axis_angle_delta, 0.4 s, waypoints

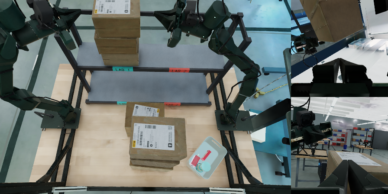R 181 -3 605, 15 96 23, 98 -18 12, 0. L 161 255 621, 57 -82 0, 78 54 33, 0. Camera -331 45 1028, 43 -2 -90, 0 -100 3

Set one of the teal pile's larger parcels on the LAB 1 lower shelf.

right position: -1.8 -1.0 1.4; rotation: -0.03 0.82 0.58 0.9
left position: -1.7 0.5 1.2; rotation: 0.08 -0.47 0.88 7.8
